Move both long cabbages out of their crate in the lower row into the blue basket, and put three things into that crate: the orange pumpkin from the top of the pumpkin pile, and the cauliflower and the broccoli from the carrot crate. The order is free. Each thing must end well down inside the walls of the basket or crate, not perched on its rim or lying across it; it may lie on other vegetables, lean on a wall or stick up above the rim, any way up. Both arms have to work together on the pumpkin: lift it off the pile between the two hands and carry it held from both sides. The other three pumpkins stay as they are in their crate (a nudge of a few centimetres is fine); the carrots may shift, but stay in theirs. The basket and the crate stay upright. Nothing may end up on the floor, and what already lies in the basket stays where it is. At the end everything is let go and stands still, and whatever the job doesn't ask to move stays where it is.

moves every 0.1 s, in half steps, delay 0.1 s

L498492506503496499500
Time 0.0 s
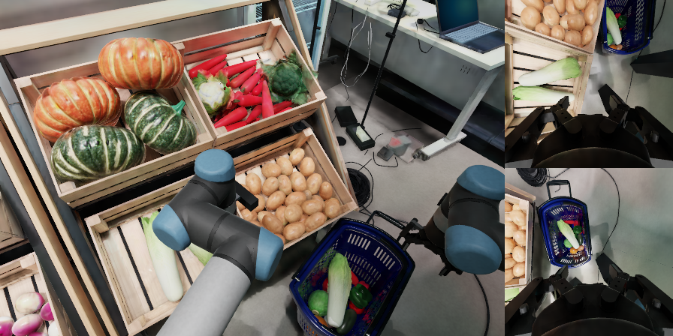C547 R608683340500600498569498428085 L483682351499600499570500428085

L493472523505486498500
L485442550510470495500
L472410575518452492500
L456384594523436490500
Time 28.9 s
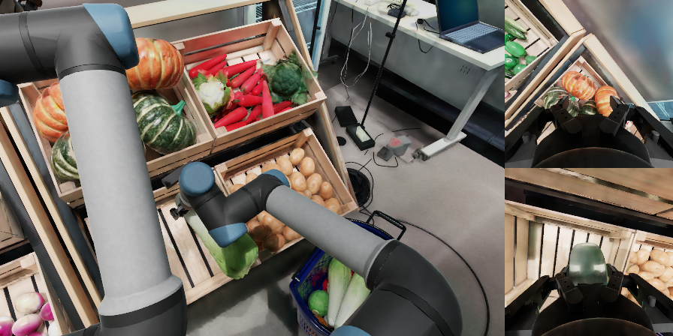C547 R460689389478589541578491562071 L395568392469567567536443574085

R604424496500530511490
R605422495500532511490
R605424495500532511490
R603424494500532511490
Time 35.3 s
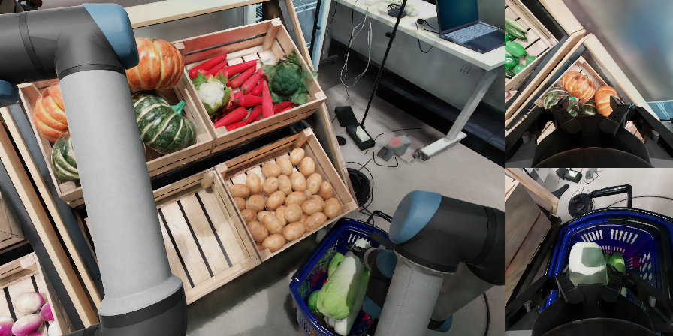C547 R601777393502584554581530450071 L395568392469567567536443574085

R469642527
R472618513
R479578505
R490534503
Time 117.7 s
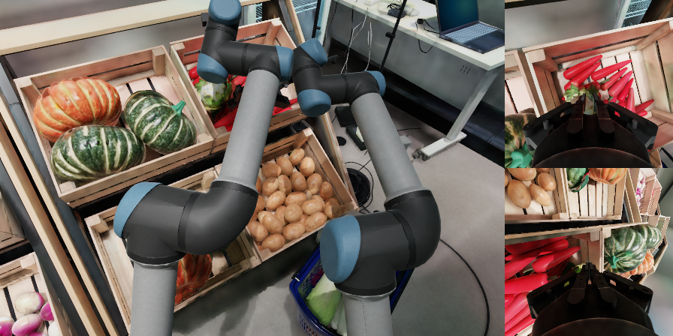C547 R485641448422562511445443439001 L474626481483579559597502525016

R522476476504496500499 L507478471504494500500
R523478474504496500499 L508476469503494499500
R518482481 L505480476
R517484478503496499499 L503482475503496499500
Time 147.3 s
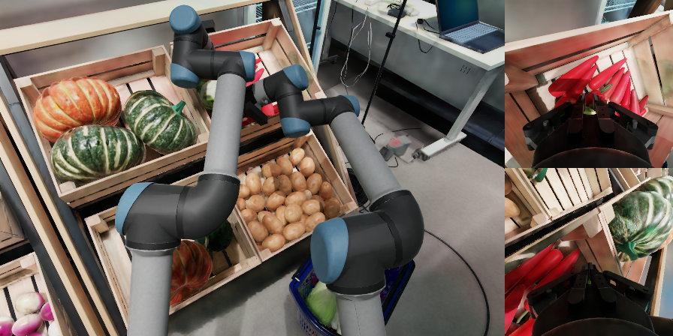C547 R471655455419555518442422476001 L467639497513580559599485498016

R490506503 L501510509
R490506503 L503510510
R490506503 L503510510
R490506503 L503510510
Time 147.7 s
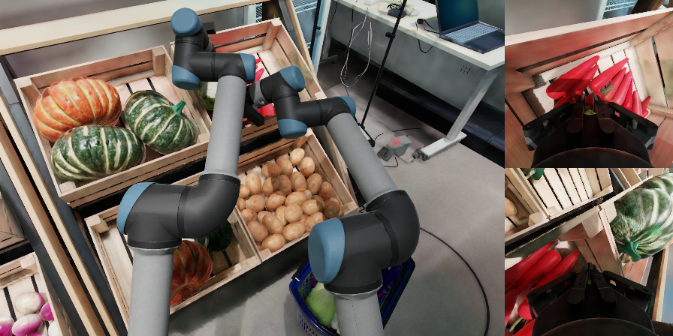C547 R469656455419555518442423476001 L467642499513580559599485498016

R492506503 L502508505
R492506505 L502508505
R492506505 L502510505
R492504505 L503504503
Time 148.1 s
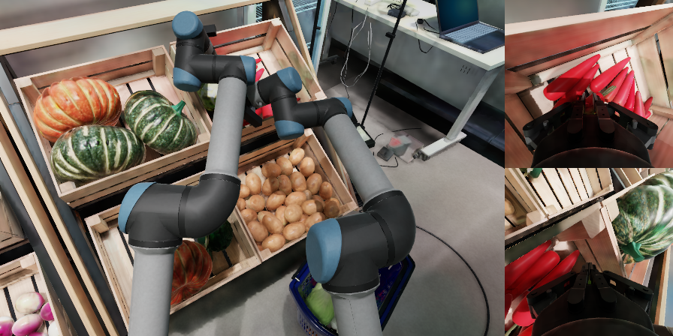C547 R468658456419555518442423476001 L468644500513580559599485498016

R493502506 L504506501
R493502506 L504506501
R495502507 L504502500
R496502505 L503496499
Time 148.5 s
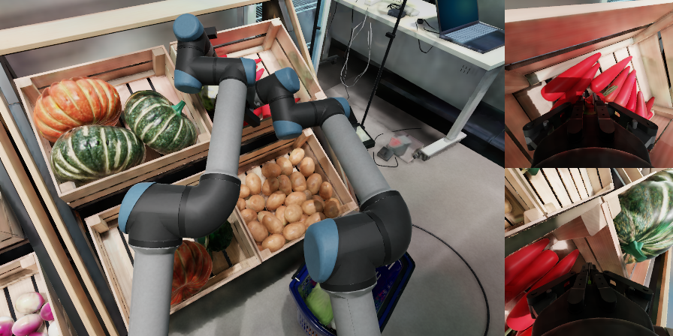C547 R466658457419555518442423476001 L468646500513580559599485498016

R496500505 L503498499
R497500503 L503494497
R498500506 L503496497
R498502506 L503494497
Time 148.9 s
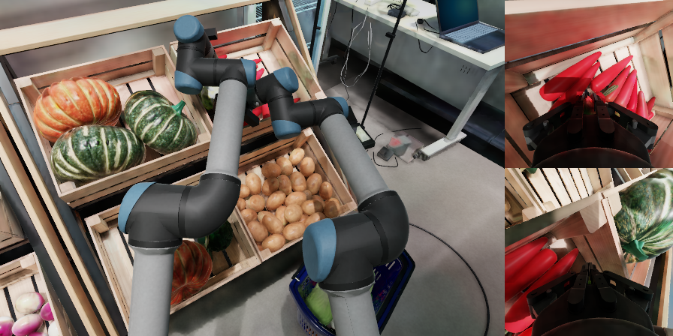C547 R466658458419555518442423476001 L468646500513580559599485498016

R498500506 L501494496
L502492494
R500498504 L502492494
R502498505 L502492494
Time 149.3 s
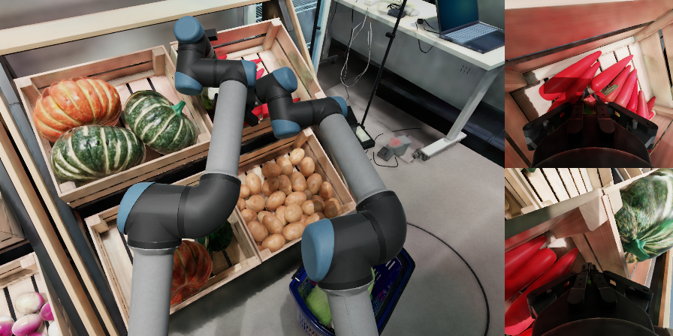C547 R465659458419555518442422476001 L468647500513580559599485498016

R504496506 L502494494
R504496506 L503496493
R503494508 L503496493
R505492508 L503498493
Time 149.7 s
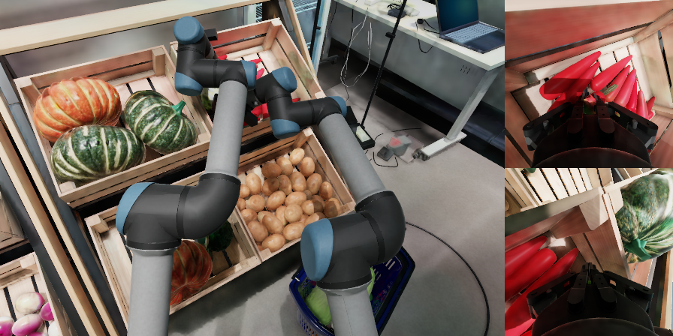C547 R465659458419556518442422476001 L468646500513579560599485498016

R510490508 L502500494
R512488509 L502502494
R512488509504504501499 L502504494
R512486509 L502504494
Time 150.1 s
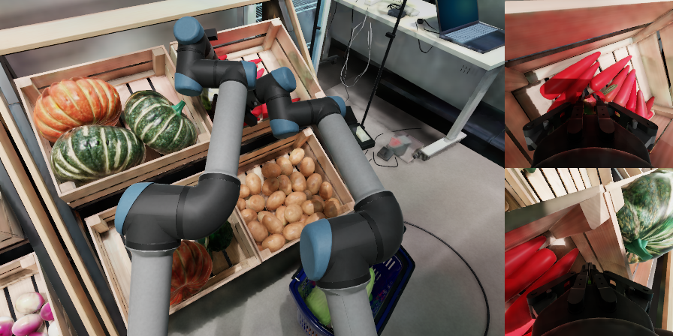C547 R464660459419556517442422476001 L468646499513579560599485498016

R514486508 L502504494
R512484507 L501504496
R512484507 L501504496
R512482507 L501504496
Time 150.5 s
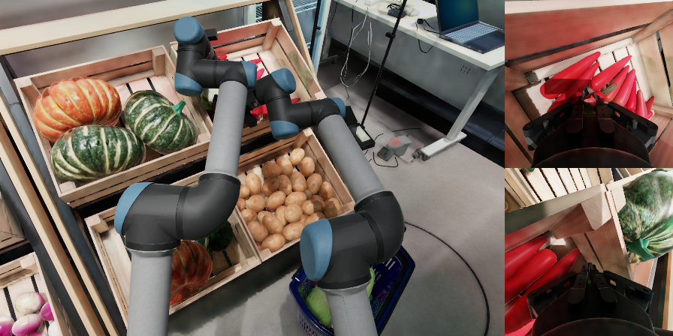C547 R464660459419556518442422477001 L468646499513579560599485498016

R512484507 L501506496
R512484507 L501506496
R512484507 L501506496
R512484507 L501506496
R512484507 L501504496
R512484507 L501504496
R513478505 L502498494
R514472503 L503494493496502499500
R515464499 L506488489
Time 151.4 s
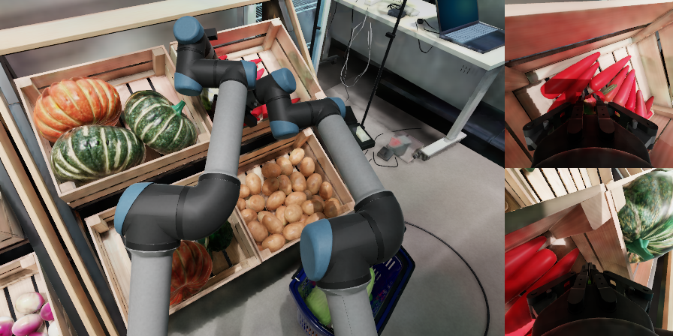C547 R464659459419556518442422477001 L468645499513579560599485498016

R518458496 L506484489
R519454494 L509480488
R522452493 L509476486
R522452491 L510476485499498502500
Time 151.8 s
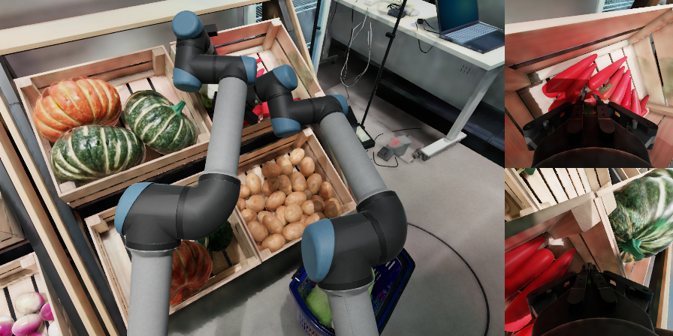C547 R465656457419556518441422477001 L469641497514579559599485497016

R525452490506500502499 L511474483
R521460495 L508480486
R517470500 L505492491
R513478505 L501498496
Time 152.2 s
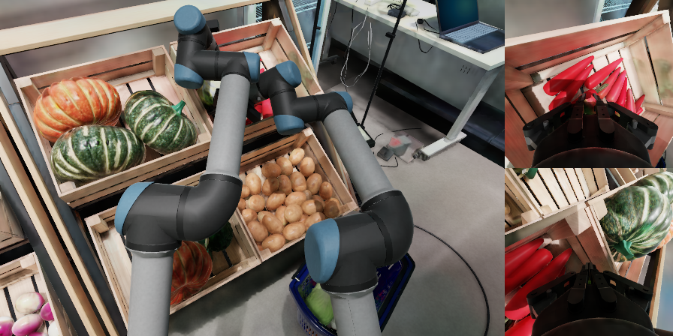C547 R467652455419555518442422476001 L471638496513579560599485498016

R515478506 L501500496
R513478505 L501498496
R513480505
R513480505
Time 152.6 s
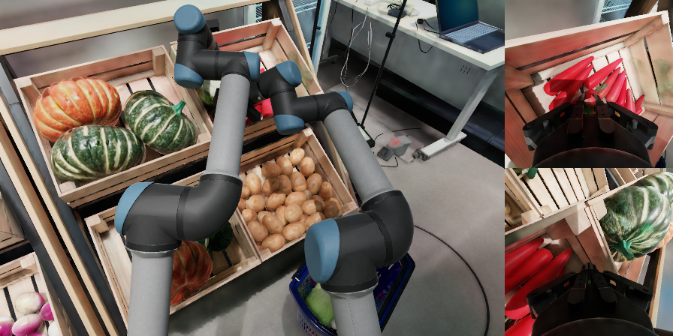C547 R467652455419555518442422476001 L471637495513579560599485498016

R513480505 L501504498
R513480505 L501504498
R513480505 L501504498
R513480505 L501504498
R513480505 L501504498
R513480505 L501504498
R513480505 L501504498
R513480505 L501504498
R513480505 L501504498
R513480505 L501504498
R513480505 L501504498
R513480505 L501504498
R513480505 L501504498
R513480505 L501504498
R513480505 L501504498
R513480505 L501504498
R513480505 L501504498
R513480505 L501504498
R513480505 L501504498
R513480505 L501504498
R513480505 L501504498
R513480505 L501504498
R513480505 L501504498
R513480505 L501504498
R513480505 L501504498
R517470500 L505494491499498502500
R524462494506500502499 L509486486
R527454491507498503499 L513478483501498503500
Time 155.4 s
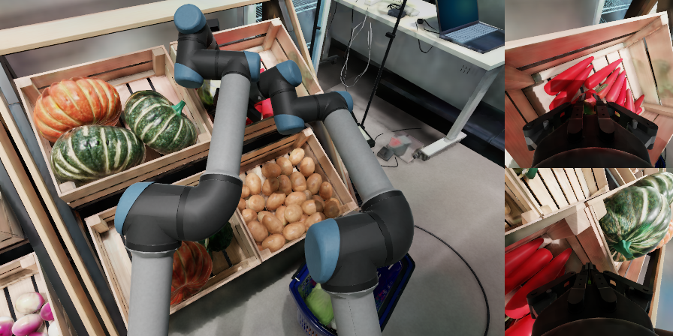C547 R467651455418555518442422476001 L471636494512579560599486499016

R531454490507498503499 L515478484501498503500
R531456490507498503499 L516478480503496503500
R534456489507498503499 L516478480
R532458489507498503499 L517478478502496501500
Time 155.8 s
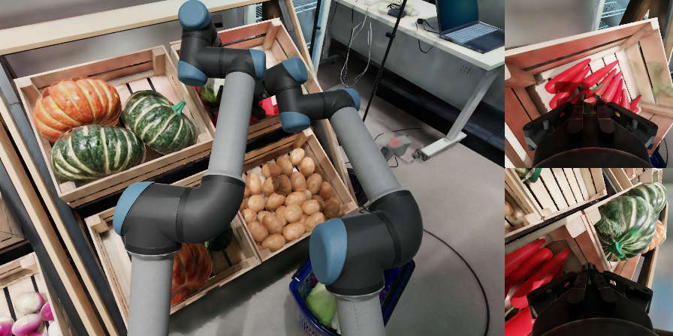C547 R471647452417554517444422472001 L474632492510578562599487500016

R534456489507498503499 L517478478502496501500
R535460487507498503499 L517480477501494503500
R535460487507498503499 L517480477
R529464492507500503499 L513488482499498502500
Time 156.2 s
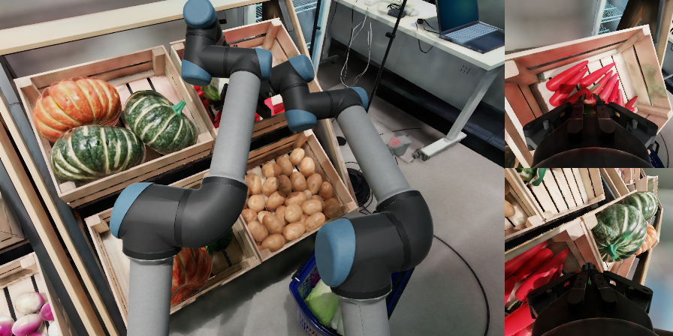C547 R474643449416552516445422469001 L476627489507577564599488503016

R523470496 L508494486
R517476500 L504500491
R519474501 L505500491498498499500
R517474500504500501499 L505500493
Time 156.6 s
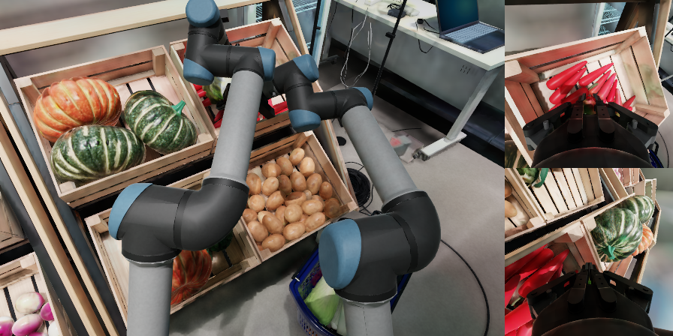C547 R475643448416552516446422469001 L477626488507576564599488503016

R518474498 L505500491
R517474500 L505500491499500502500
R517474500 L505500491
R517474500506500502499 L505500491
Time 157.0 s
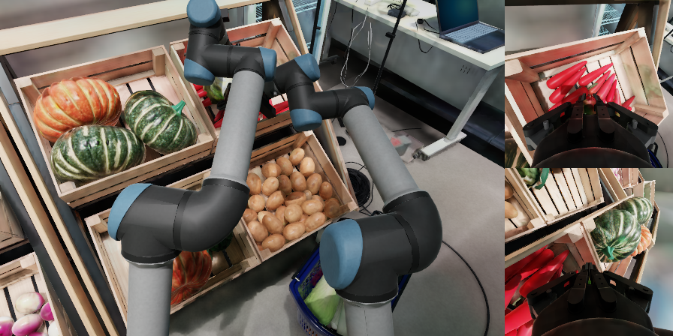C547 R476642448416552515446422469001 L478625487506576565599489503016

R518474498506500502499 L505500491
R517474500506500502499 L505500491497498501500
R517474500 L505502493
R515476501 L502502494
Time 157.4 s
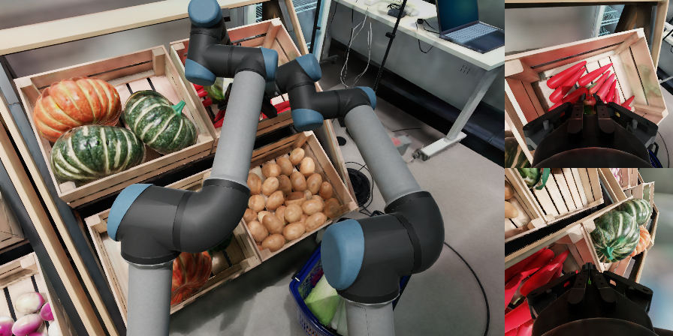C547 R477642447416552515447422468001 L478625486506576565599489504016

R515476501 L502502494
R512476502 L502502494
R512476502 L502502494
R512476502 L502502494
R512478502 L502504494
R512478502 L502504494
R512478502 L502504494
